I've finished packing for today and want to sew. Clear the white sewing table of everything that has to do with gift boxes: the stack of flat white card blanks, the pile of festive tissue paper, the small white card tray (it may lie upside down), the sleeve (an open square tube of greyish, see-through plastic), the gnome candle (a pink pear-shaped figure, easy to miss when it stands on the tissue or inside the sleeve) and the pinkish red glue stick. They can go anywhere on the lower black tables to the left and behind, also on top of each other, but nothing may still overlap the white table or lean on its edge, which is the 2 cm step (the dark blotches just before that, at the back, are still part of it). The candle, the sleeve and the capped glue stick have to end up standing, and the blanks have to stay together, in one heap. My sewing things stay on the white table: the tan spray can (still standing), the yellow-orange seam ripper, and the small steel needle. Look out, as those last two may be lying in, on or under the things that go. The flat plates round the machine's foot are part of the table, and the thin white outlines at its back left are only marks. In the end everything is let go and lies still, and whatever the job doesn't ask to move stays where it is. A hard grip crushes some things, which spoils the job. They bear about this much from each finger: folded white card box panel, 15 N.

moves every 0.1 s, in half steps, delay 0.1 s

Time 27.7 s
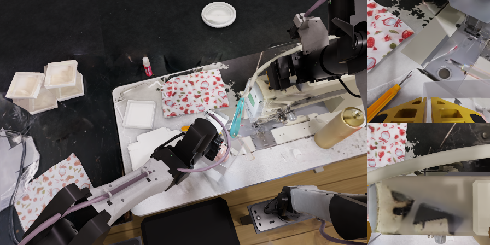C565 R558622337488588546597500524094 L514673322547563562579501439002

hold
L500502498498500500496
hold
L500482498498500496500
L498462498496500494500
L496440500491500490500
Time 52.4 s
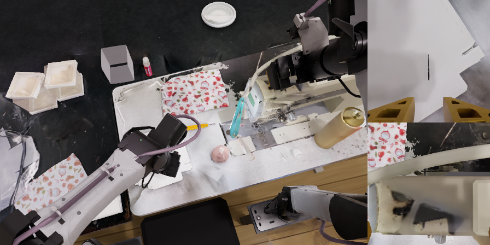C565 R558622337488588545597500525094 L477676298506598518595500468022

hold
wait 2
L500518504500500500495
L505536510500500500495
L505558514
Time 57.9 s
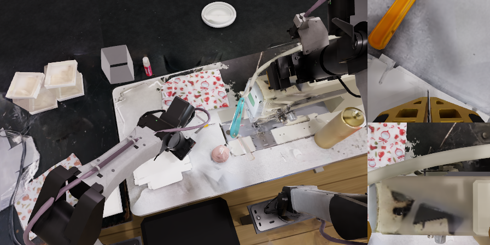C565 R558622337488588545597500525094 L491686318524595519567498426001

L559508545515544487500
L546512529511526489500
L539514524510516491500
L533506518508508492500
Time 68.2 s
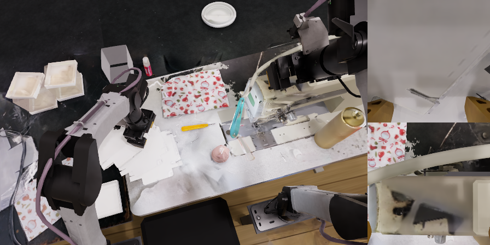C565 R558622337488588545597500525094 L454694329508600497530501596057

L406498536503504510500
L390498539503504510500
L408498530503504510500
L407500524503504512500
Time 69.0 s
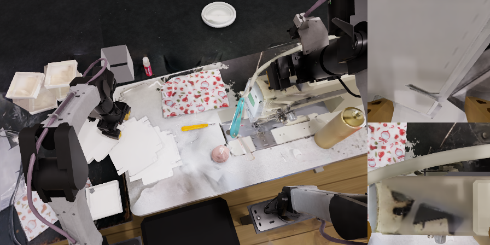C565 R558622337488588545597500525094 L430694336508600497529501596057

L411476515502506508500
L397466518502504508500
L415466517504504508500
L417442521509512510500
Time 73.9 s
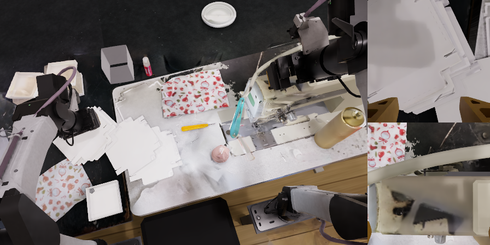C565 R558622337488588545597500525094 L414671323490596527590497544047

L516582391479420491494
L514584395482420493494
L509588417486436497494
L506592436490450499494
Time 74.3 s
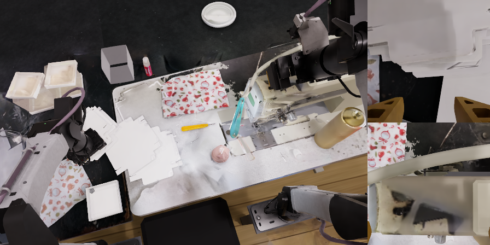C565 R558622337488588545597500525094 L418683307489599513569498572038

L501588458492468502494
L502588466492480502494
L500576470490488505494
L500568464486492503494
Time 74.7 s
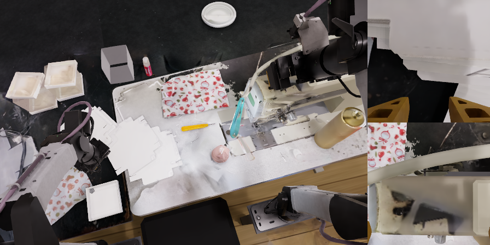C565 R558622337488588545597500525094 L418693305489598514560496580029

L500548470486496505494
L498536472488496505494
L498532474488498505494
L496530474490498505494
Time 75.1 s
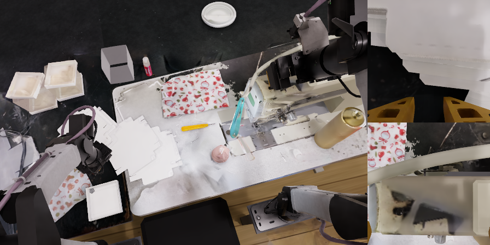C565 R558622337488588545597500525094 L419695305489599513559496581020

L496530474490498505494
L496530472488498505494
L499524476490498505494
L499514486494498502495
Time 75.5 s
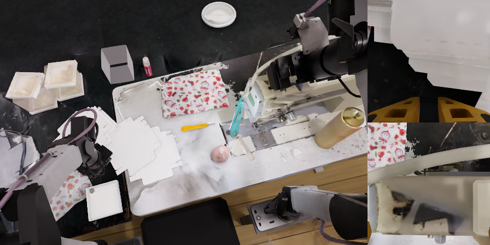C565 R558622337488588545597500525094 L419698302487599509559500581011

L498506494498498502495
hold
hold
hold
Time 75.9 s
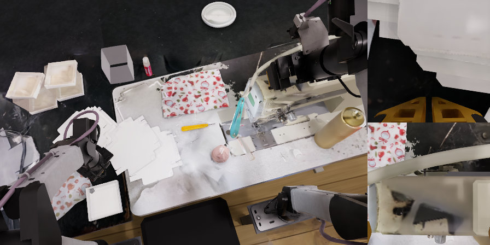C565 R558622337488588545597500525094 L418699302486599508558501582004

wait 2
L505502516
L510506531
L497502546
L483500553
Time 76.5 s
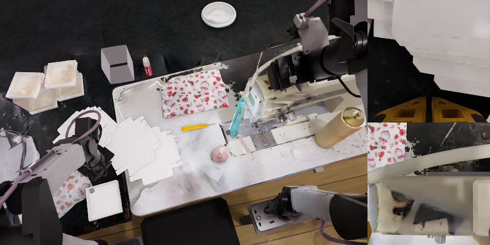C565 R558622337488588545597500525094 L419700303485599507558503581003

L500500500500500500500
L500500500
L501500488
L499500488
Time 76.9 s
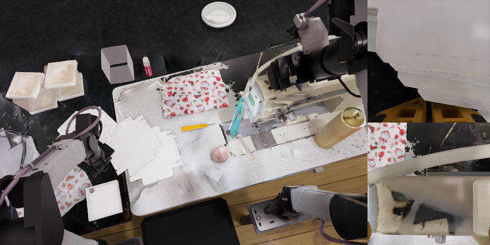C565 R558622337488588545597500525094 L418700305485599508558502582003

L501500488
L488498497
L474496506498502496500
L461496516
L448496529
L446496539
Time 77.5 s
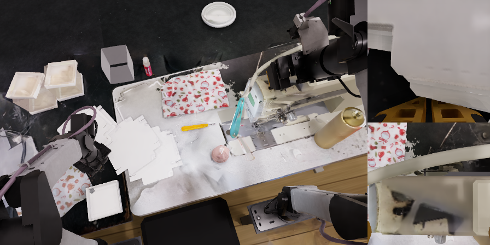C565 R558622337488588545597500525094 L413700307486599507557503582003

L446498541
L446498541
L446498541
L452492537
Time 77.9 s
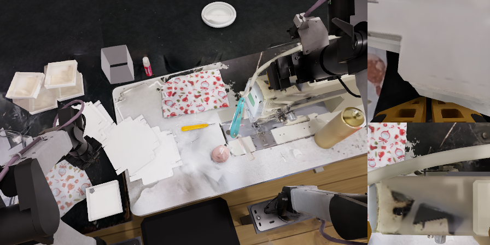C565 R558622337488588545597500525094 L406700311486599506557503582003

L458486533
L477460521
L491434517504506500500
L517408515508516502500
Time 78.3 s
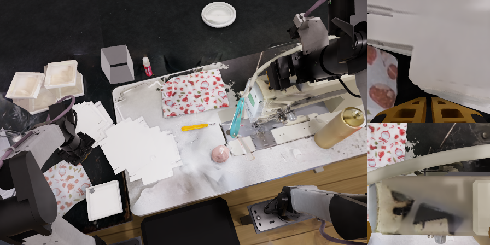C565 R558622337488588545597500525094 L403699312488599502558506581003

L537384518516524503500
L555366521520534505500
L567364520520542503500
L563380516518540503500
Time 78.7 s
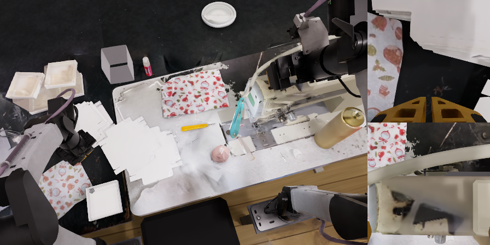C565 R558622337488588545597500525094 L411684309488599504568505573003

L555394515516536503500
L539416516514526501500
L527432516514520501500
L513450517514512499500
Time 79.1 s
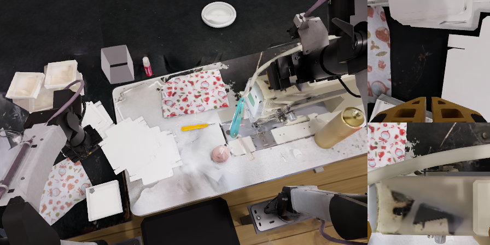C565 R558622337488588545597500525094 L418674309488599509578504562003

L509458515512508499500
L505462516512506499500
L505462516512506499500
L505462516512506499500
L505462516510506499500
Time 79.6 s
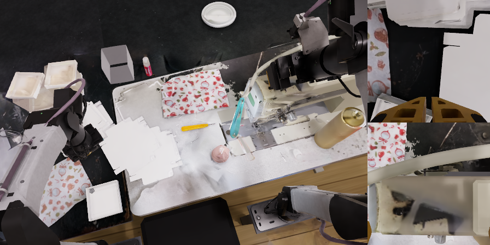C565 R558622337488588545597500525094 L419673309488599509579504561003

L505470514510504499500
L505482510506502498500
L504494502
L502500502
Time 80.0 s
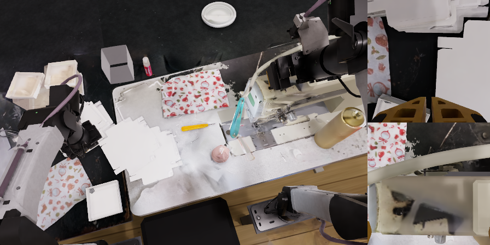C565 R558622337488588545597500525094 L419669311488598514580501560003

hold
hold
hold
hold
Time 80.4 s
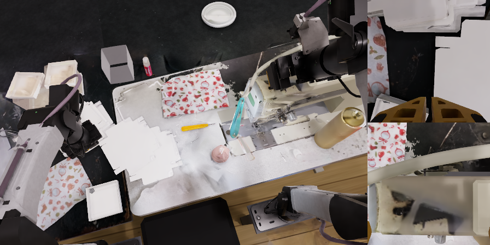C565 R558622337488588545597500525094 L419669311489598514580501559003

L489518515498498498500
L482534529496498496500
L473556544492498494500
L465572550488496495500
L463572550488496493500
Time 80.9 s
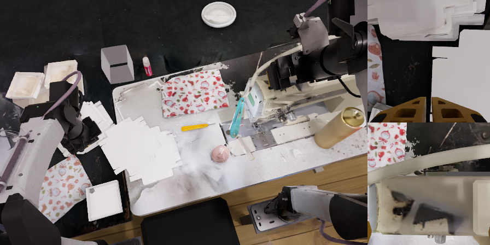C565 R558622337488588545597500525094 L416676318491599510580501560003

L465572550490496493500
L465572550492496492500
L469570544494498494500
L476578530494498494500
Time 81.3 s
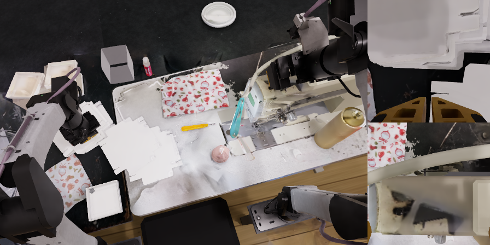C565 R558622337488588545597500525094 L411685325494600506579501561003

L483584517496498496500
L504572500
L525562480494498498500
L544548463490498497500
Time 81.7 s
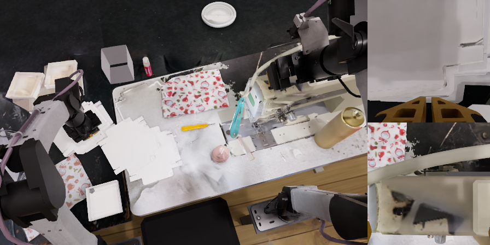C565 R558622337488588545597500525094 L411693328494600507579500561003

L556538459490498497500
L558524464494496498500
L556514465498494500500
L552504469500492500500
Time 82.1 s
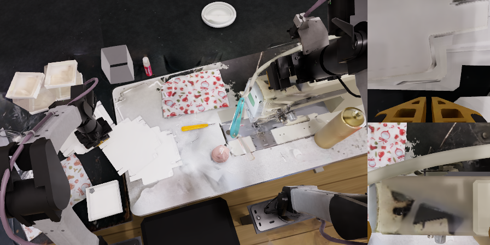C565 R558622337488588545597500525094 L420697324495600504580502560003

L552502469502492500500
L548502469500492500500
L544504467498492500500
L525480474498492500500
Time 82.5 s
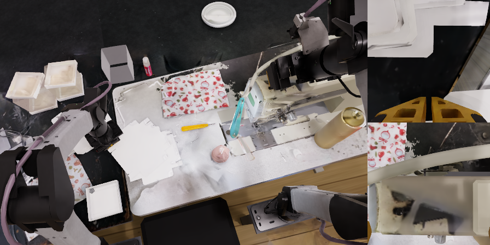C565 R558622337488588545597500525094 L428695321495600505580501560003

L507456480498492500500
L523436475500492500517
L543422485506494502517
L563428482508498504522
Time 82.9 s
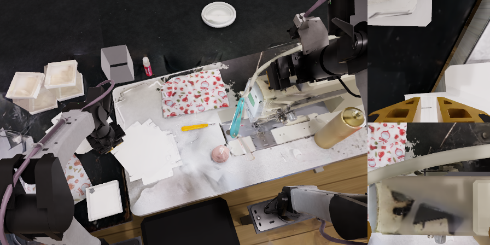C565 R558622337488588545597500525094 L433687317496600502580502560019

L569442482508498504514
L561456476506496506506
L559468474507500512524
L560472472511506515524
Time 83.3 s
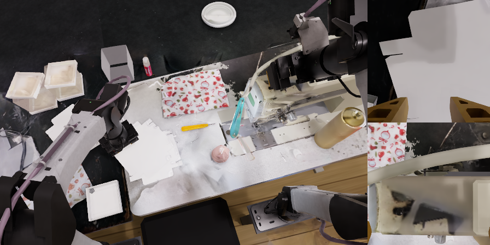C565 R558622337488588545597500525094 L445679313495600505583501556045

L560478472511508517512
L556484467511512519528
L554492461511512523527
L550498461512514525513
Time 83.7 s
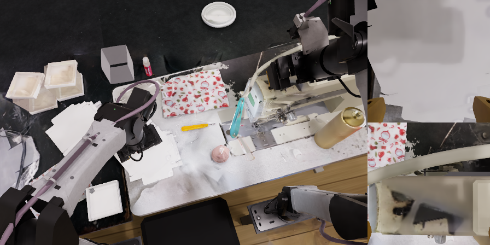C565 R558622337488588545597500525094 L462674309490598514590503544083

L548500457512514525510
L540504460510512525510
L534504464510510525505
L519504475509506521500
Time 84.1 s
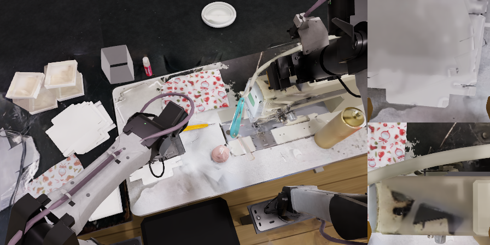C565 R558622337488588545597500525094 L471673303484597520594509534093

L513504485509502517500
L511504489509502515500
L512504491509502515500
L512504495507502514500
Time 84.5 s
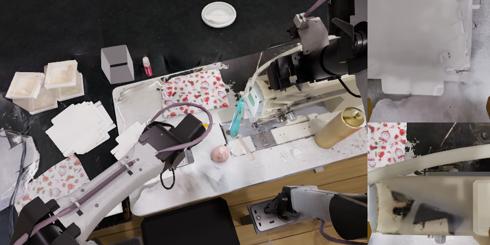C565 R558622337488588545597500525094 L476672299480595524595513529093

L508506500507500514500
L506508502505500512500
L504510500505500512500
L506508500505500512500
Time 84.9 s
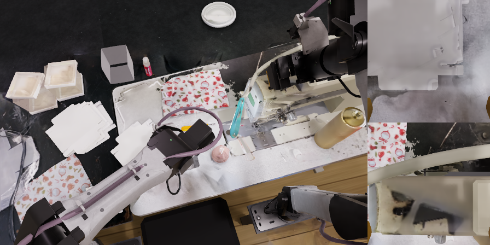C565 R558622337488588545597500525094 L479672298479594526595514527093

L506508500505500512500
L502510502505498512500
L494512504505496510500
L492512506503496510500
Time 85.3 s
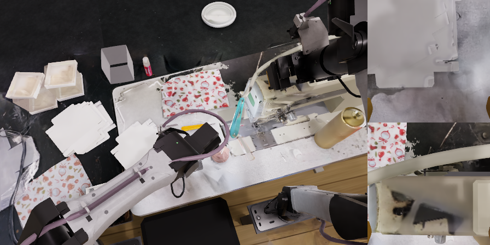C565 R558622337488588545597500525094 L480671298478593528596515525093

L490512507502496508500
L492512504502496508500
L492512504502496508500
L492510502502496508500
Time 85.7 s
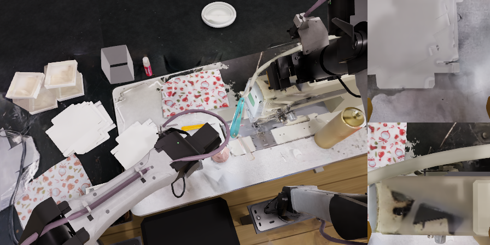C565 R558622337488588545597500525094 L480672298476593528595516526093

L494508502
L496504500
hold
hold
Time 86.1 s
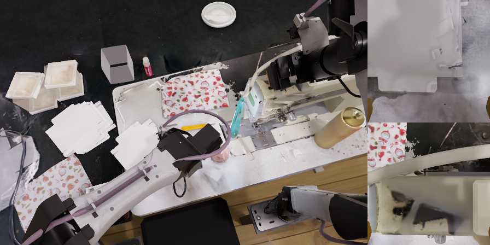C565 R558622337488588545597500525094 L479672299474592529594518528093

L500504498
L500504498
L498502498
L498502498
hold
L498522502494500498500
L498542504488500497500
L498576506482498495500
L497596510476496493500
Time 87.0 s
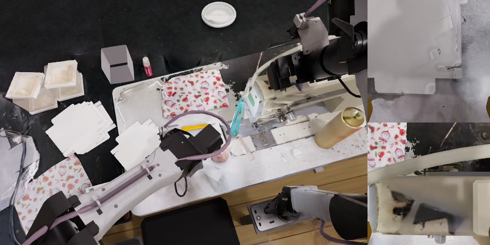C565 R558622337488588545597500525094 L480679300474593525594518528093

L494592504478498495500
L496576498482500495500
L498552494488502495500
L498538496492502496500
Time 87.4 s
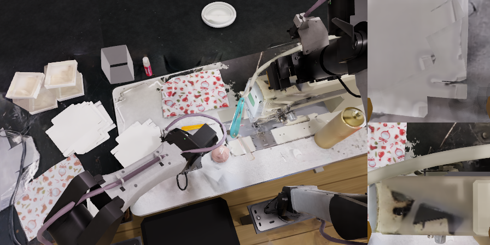C565 R558622337488588545597500525094 L480690300475595519594519528093

L498524496494500496500
L496514498494500496500
L496510498
L496510498
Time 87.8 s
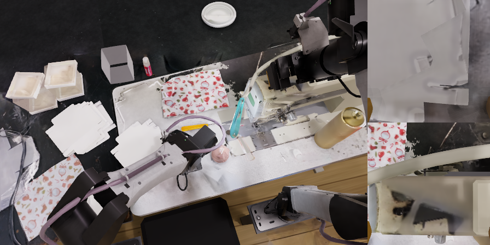C565 R558622337488588545597500525094 L480692300475595518594520527093

L496510498
L496510498
L496510498
L496510498
L496510498
L496510498
L496510498
L496510498
L496510498
L498510498
L496510498
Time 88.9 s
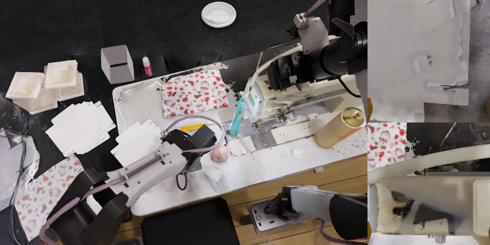C565 R558622337488588545597500525094 L480692300476595518594519527093

L482508503
L468506506
L447506513
L429504514
L421504515
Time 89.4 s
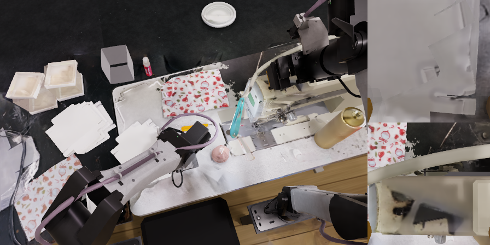C565 R558622337488588545597500525094 L475692303479596517594516529093

L427502512498504506500
L500500500500500500500
L500500500500500500500
L528500494
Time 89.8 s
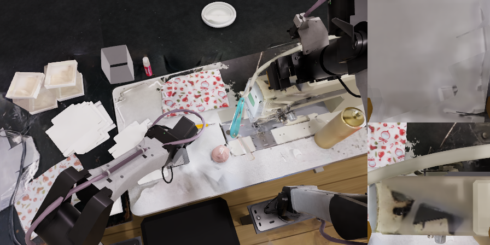C565 R558622337488588545597500525094 L472692304478596517594516529093

L520500499
L518500499
L516500501
L514500501
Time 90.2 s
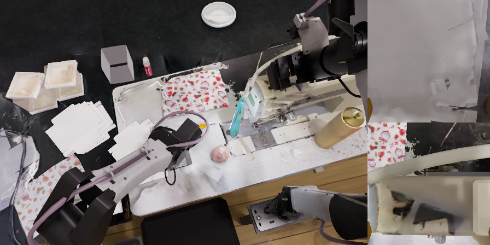C565 R558622337488588545597500525094 L473692304478596518594516530093

L514500501
L514500501
L512500499
L508500498
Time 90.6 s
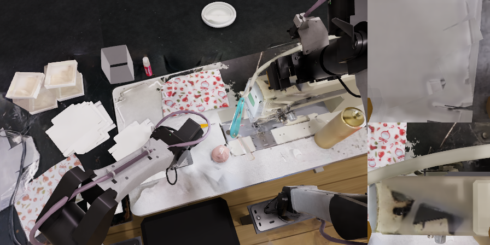C565 R558622337488588545597500525094 L474692304478596518594516530093

L506500498
L504500500
hold
hold
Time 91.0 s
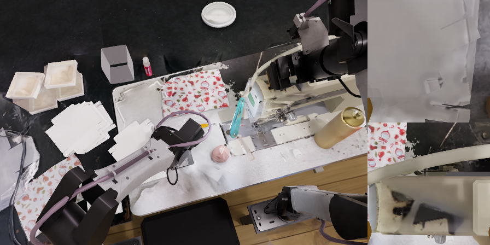C565 R558622337488588545597500525094 L474692304478596518594516530093

hold
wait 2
L488498501498502502500
L474496504498504504500
L458496505
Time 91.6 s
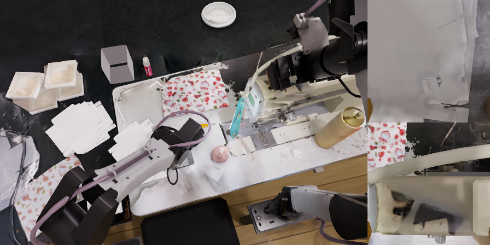C565 R558622337488588545597500525094 L474692304479596517595515529093

L446498503
L442498501
L442498499500502506500
L448498499502502506500
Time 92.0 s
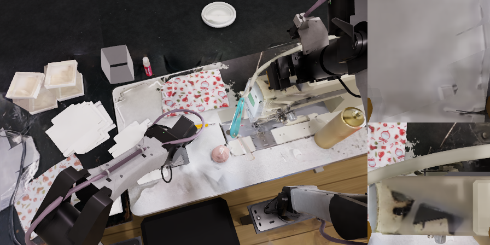C565 R558622337488588545597500525094 L470692304480597515595516527093

L448498499502500506500
L450498499502500508500
L454498499502500508500
L456498499504500508500
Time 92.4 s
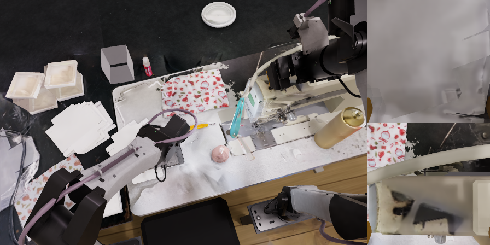C565 R558622337488588545597500525094 L467692304480597515595515527093

L454498499504500508500
L452498499504500508500
L456496499502500508500
L462496498502500508500
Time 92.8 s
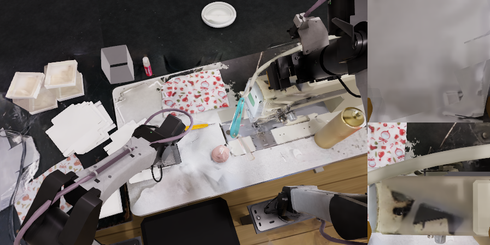C565 R558622337488588545597500525094 L464692305481597515595515527093

L468496498504498508500
L470496496504498508500
L470496496504498508500
L470496496504498508500
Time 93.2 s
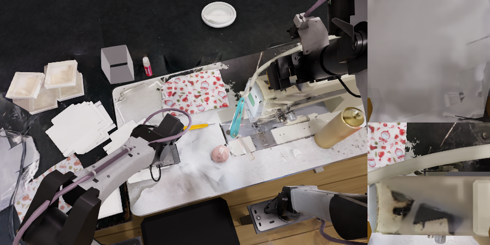C565 R558622337488588545597500525094 L463692304480597515595515527093

L474496500502498508500
L484498501502500506500
L488498503
L490498501
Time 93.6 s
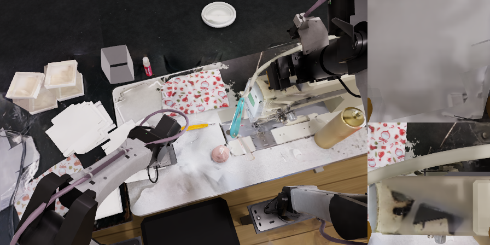C565 R558622337488588545597500525094 L461692304478596516595517527093

L494498500
hold
hold
hold
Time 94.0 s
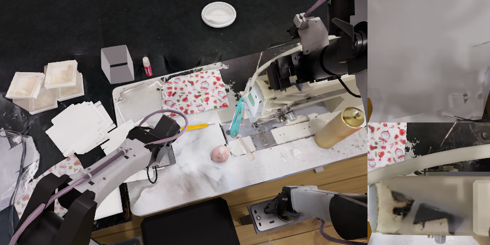C565 R558622337488588545597500525094 L460692304477596516595518527093

hold
L480500507
L459498514
L437498522
L427498524
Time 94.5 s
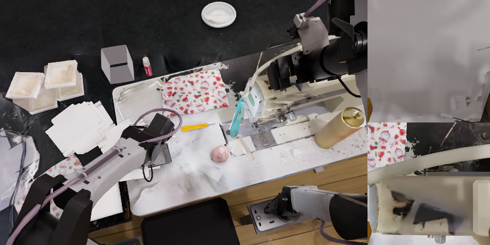C565 R558622337488588545597500525094 L454692306477596516594518530093

L447498519
L447500517500508500500
L443500521500508498500
L447500519500506498500
